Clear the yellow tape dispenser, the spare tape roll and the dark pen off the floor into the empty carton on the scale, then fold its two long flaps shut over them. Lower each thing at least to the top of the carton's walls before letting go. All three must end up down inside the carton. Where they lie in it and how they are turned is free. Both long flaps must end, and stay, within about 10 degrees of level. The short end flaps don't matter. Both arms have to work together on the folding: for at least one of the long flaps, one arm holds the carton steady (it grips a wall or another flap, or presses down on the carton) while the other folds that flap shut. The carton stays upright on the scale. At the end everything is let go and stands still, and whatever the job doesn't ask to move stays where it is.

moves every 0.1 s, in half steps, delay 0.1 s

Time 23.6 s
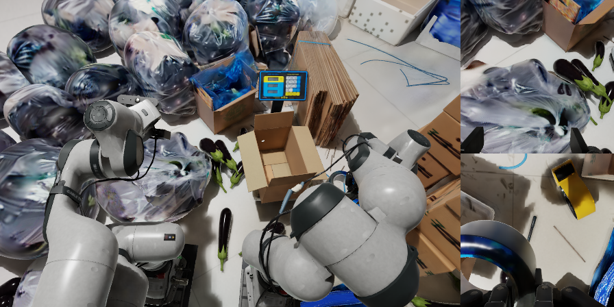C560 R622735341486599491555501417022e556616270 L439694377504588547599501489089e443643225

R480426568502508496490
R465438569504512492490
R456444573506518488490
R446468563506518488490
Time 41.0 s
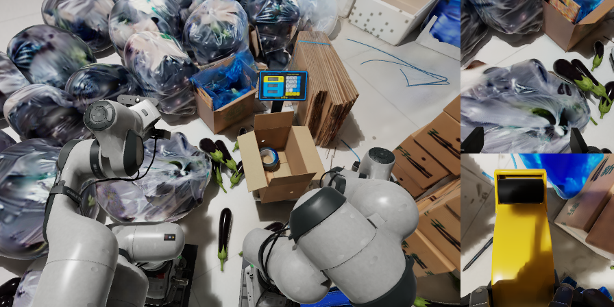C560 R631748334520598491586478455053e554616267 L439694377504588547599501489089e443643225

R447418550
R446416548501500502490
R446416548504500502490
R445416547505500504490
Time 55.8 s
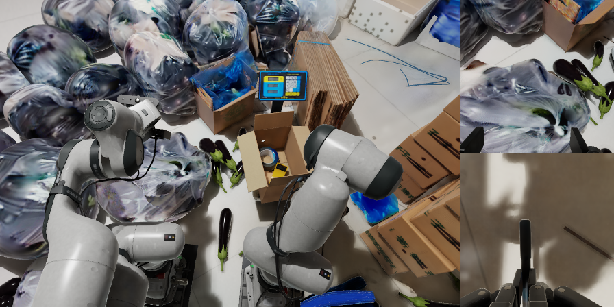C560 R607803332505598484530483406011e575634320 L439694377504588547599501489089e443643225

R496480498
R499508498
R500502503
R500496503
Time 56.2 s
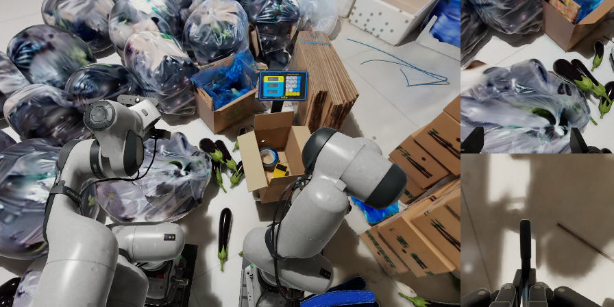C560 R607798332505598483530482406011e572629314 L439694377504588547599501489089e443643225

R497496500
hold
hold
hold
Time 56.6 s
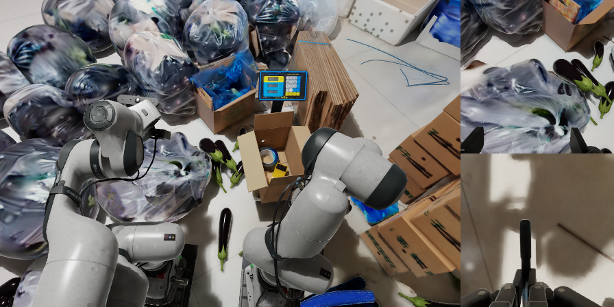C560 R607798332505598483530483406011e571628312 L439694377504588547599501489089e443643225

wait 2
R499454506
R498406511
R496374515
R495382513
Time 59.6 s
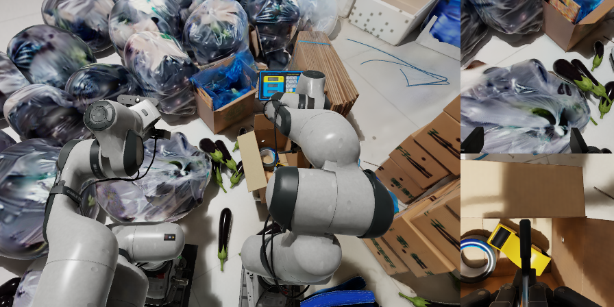C560 R572733387504598483518482403011e550617290 L439694377504588547599501489089e443643225

R465536547
R468544542
R471552538
R473556534
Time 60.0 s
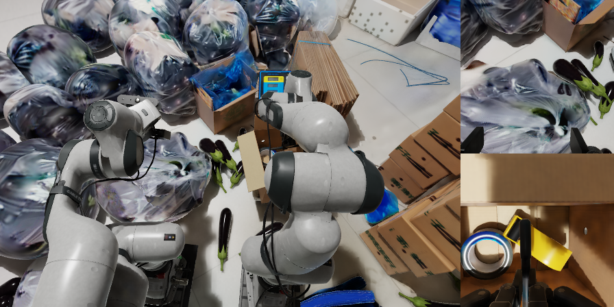C560 R565741395504598483517482403011e550619300 L439694377504588547599501489089e443643225

R479558529
R485562523
R487564519
R488566518
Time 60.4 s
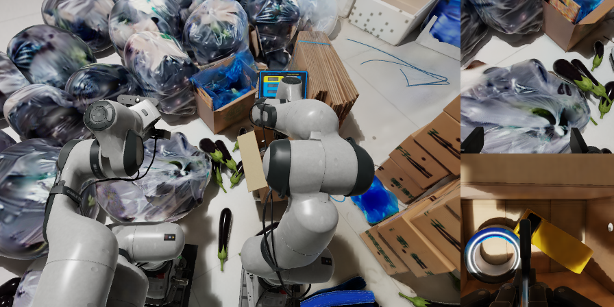C560 R561754400503598483517482403011e550623310 L439694377504588547599501489089e443643225

R490566514
R492568513
R495570511
R497570510
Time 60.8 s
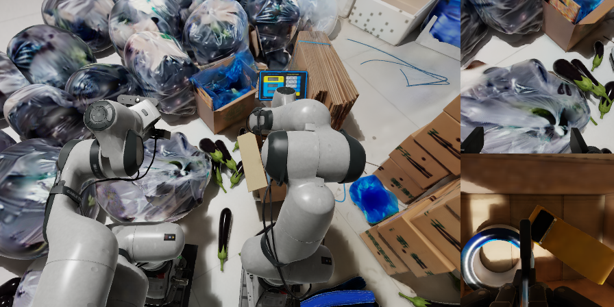C560 R559768402503598483517482403011e551628319 L439694377504588547599501489089e443643225

R497564507
R497554507
R499542506
R501530504
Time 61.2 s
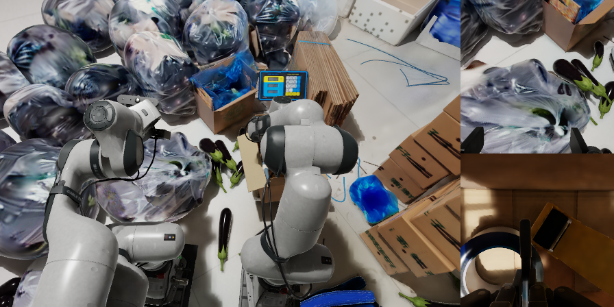C560 R559780402503598483517482403011e551633326 L439694377504588547599501489089e443643225

R501524504
R498510504500502500520
R498504504500502500520
R500500503500500500519
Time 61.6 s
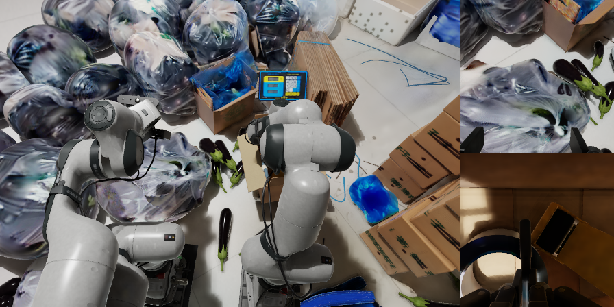C560 R559783403503598483516482403016e551635329 L439694377504588547599501489089e443643225

R500502500500500500509
hold
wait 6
R500460500
R500420500
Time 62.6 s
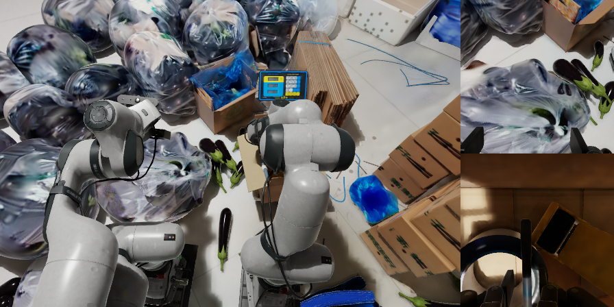C560 R559783403503598483516483403031e551634328 L439694377504588547599501489089e443643225

R500392497
R498398494
R499412496
R498408497
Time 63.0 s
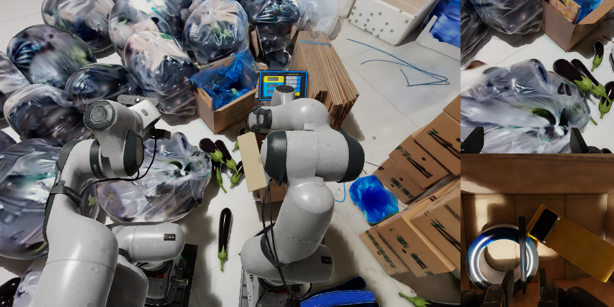C560 R559763403503599483516483403031e550627317 L439694377504588547599501489089e443643225

R499402496
R499404496
R500408497
R500408497
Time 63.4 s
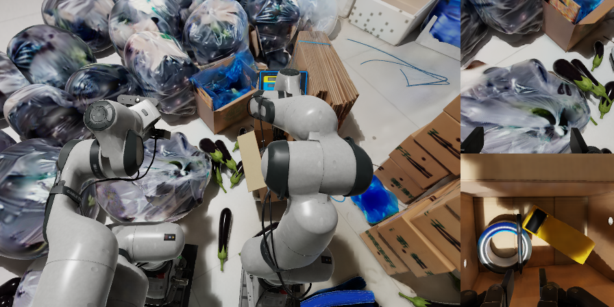C560 R559743403503599483516483403031e549622308 L439694377504588547599501489089e443643225

R500446497
R500484497
R499510498
hold
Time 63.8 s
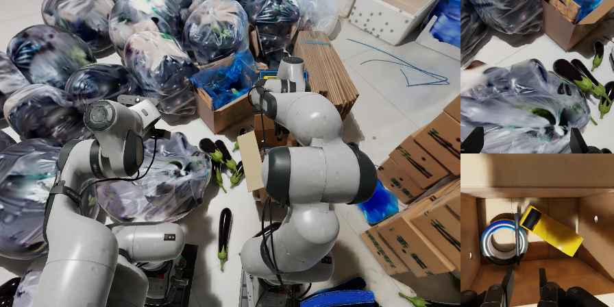C560 R559734403503598483516482403031e549620304 L439694377504588547599501489089e443643225

R499496498
hold
hold
hold
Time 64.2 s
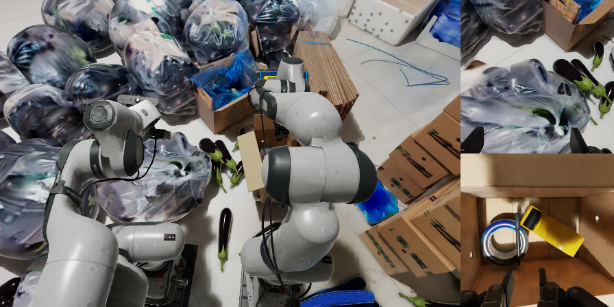C560 R558734403503598483516483403031e549620303 L439694377504588547599501489089e443643226

hold
R506472488 L517510507494494492500
R512444479503500500500 L534520513490490483500
R513432474 L542522517489492481500
R518454460504500502500 L539520521489490481500
R526476450507500503500 L541524520486486480500
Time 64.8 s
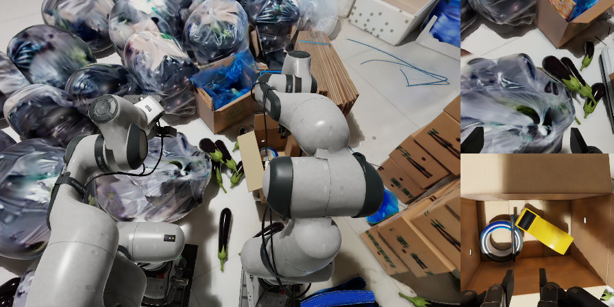C560 R561723399503599485516484403031e549618295 L445698379512590542599489495089e442637231

R527482452508500501500 L534522520487488485500
R525484448508500501505 L533522523487488485500
R525494445507500500505 L535524522484486482500
R529500450507500500500 L532526521486490483500
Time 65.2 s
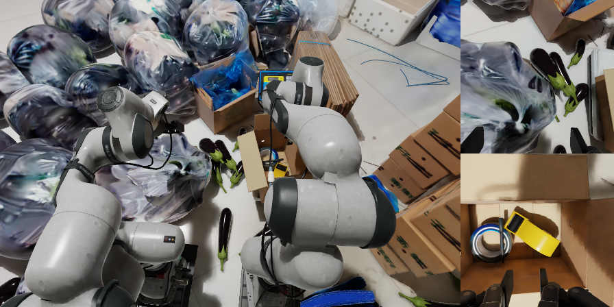C560 R566719388501599489516489402034e548616282 L453703382519592534597477507089e440630241

R529500448507498500500 L530524525485490486486
R529502445507498500500 L531526522484486484486
R532504448507500500500 L531526522485488486488
R528502446508500501500 L527526525485490486489
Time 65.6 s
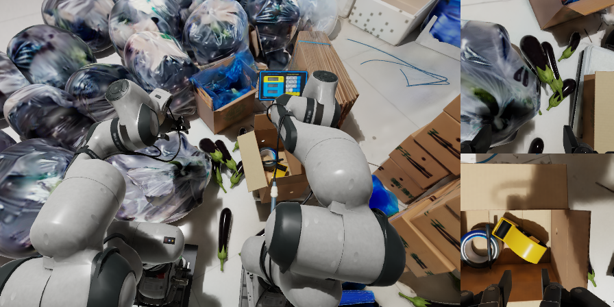C560 R572719377501600494517494402036e548616268 L459709387527593525593468519076e440623253

R529504445507500500500 L529526524484488484490
R532506448507500500500 L528526522485490486492
R527512449509500499505 L530528525486490488491
R529518448507500500505 L531530527487488485490
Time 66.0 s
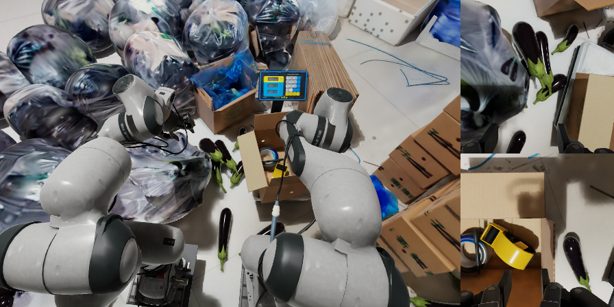C560 R577720366500600499517500401036e546618255 L465715391535592517587462530064e439618266

R526518454507500500500 L526528523489492488492
R512508479 L529530526488490486491
L532528524487488485491
R503500505 L525528521489492488493
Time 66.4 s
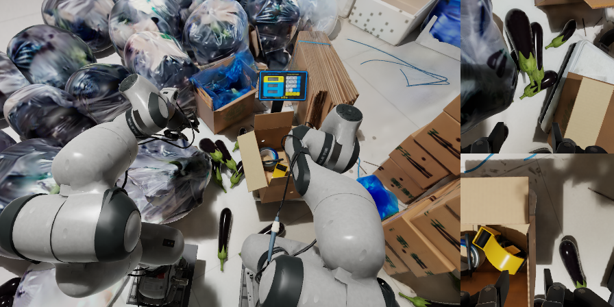C560 R581723358499600503517504401041e544621247 L471721396542590512580457541050e440616277

R503498505 L519522521493496490490
L519514516493494490490
L518518514493496490492
L515516514495496493500
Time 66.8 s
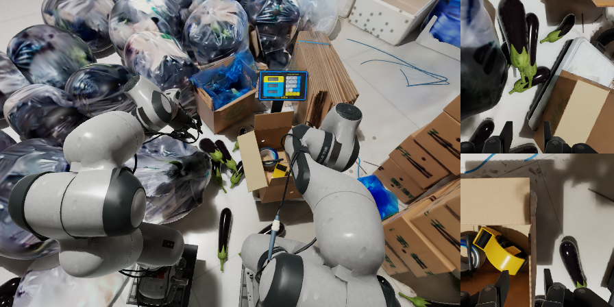C560 R581722359499600503517503401041e544621247 L475726399548587508575454548036e440615286

L511510509495496493500
L510510507497498495500
L511510509497498495500
L509510509497498495500
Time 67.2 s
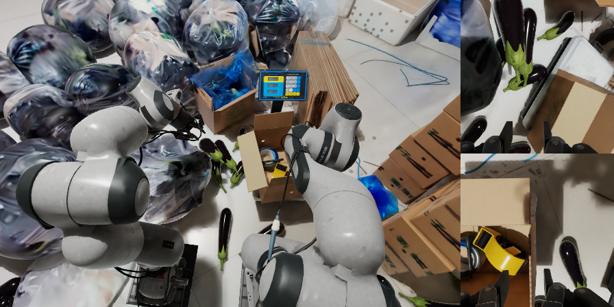C560 R581722359500600503517503401041e544620248 L477729401551585507572453551036e441616291

L507508507497498495500
L506504505
L505502504
hold
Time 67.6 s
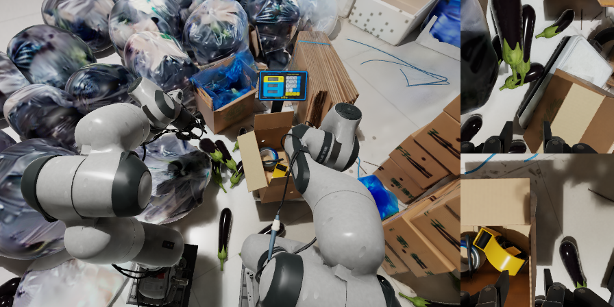C560 R581722359500600503517503401041e544620248 L479730402553584506570452553036e441616294

hold
hold
R500530500 L516520513493494493489
R500560500 L533538526485490486489
R500580500 L540550535483490483491
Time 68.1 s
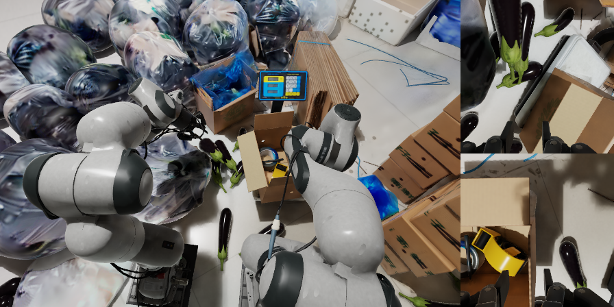C560 R581726359500600503517503401041e545620249 L481733403556583505567452557029e442616298

R501552502 L541544537484490482487
R502524499 L540540533484490482487
R500512497 L538540529484492484489
R499510498500500500460 L538544532482492486488
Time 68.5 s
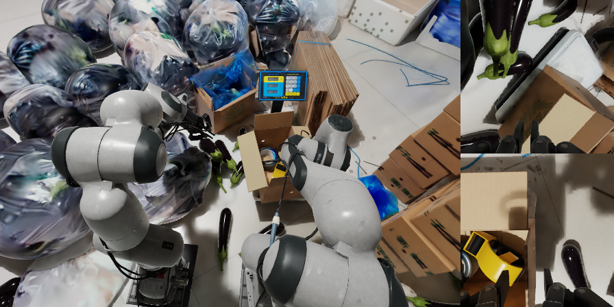C560 R581736359500600503516503401041e546618254 L489743410566575499556452568012e446621315

R500504500500500500460 L540542533481490484488
R500498500500500500464 L542544532482492486491
R499498498500500500474 L544546528484494487500
R499500498498500501484 L546544524483494490500
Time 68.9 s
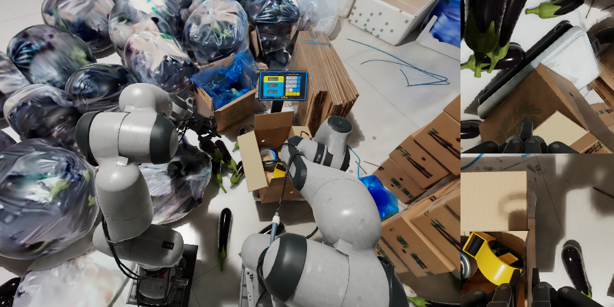C560 R581736359500600503516503401012e546618255 L497753416573568494546456577000e449628330

R499500498498500501494 L544544520484494492500
L548542515490496493500
L551542510493496493500
L551542506494498495500
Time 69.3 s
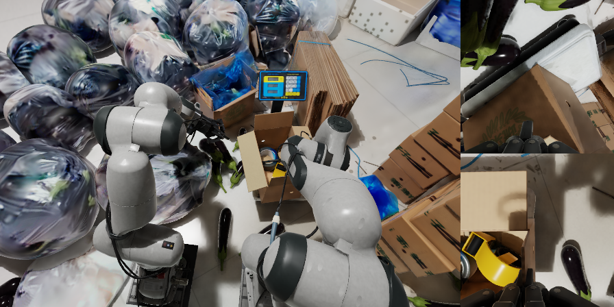C560 R581736359500600503517503401004e546618255 L507762419578562490541462583000e452636340

L550542504
L550538501497498500500
L541508493
L531478488
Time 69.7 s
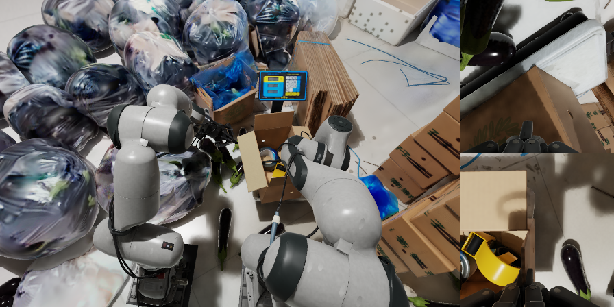C560 R581736359499600502516503401004e546618255 L517770419579561489540464584000e455641345

L504450492
L487450492
L487450495
L492448496
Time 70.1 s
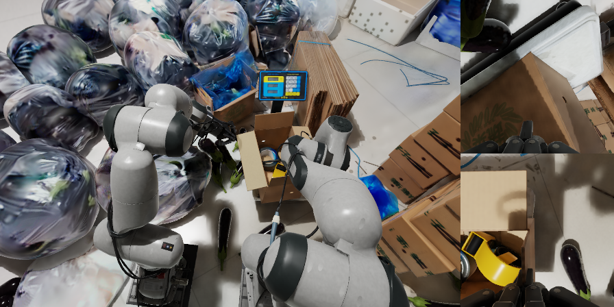C560 R581736359499600502516502401004e546618255 L519762418579561490539463584000e455637340

L503448493
L506450491
L510452483501500504500
L513454476501498509500
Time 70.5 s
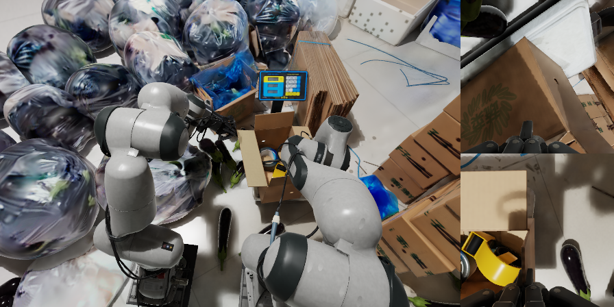C560 R581736359499600502516502401004e546618255 L519751417579561490539463584000e453632334

L520458473503496510500
L526462474501496509500
L529466479501496509500
L532468482503494510500
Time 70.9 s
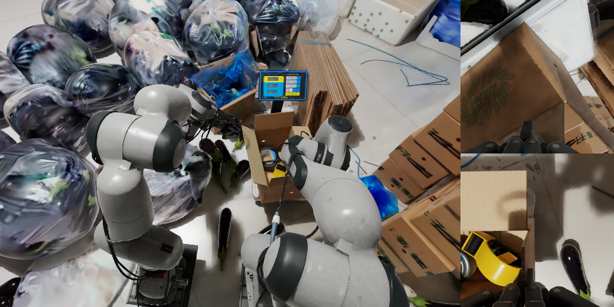C560 R581736359499600502517502401004e546618255 L524742413575566493539464585000e454626325

L538470485503494510500
L542474487503494510500
L544482496503494510500
L546488499503494510500
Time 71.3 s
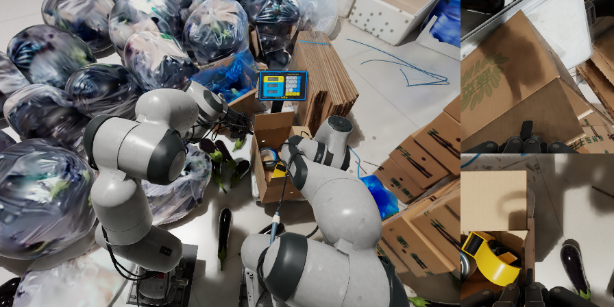C560 R581736359499600502517502401004e546618255 L532736410570571497538465586000e455623319

L550498504503494510500
L549506510503494510500
L547520511503494510500
L544526510503496510500
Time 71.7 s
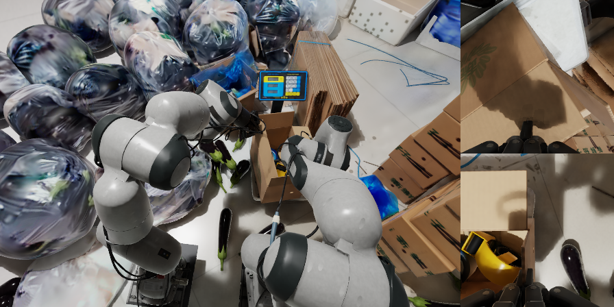C560 R581736359499600502517502401004e546618255 L542736411565576502537466587000e459623318

L525516507502498506500
L515518507502496506500
L508524504503494508500
L516532501504496509500
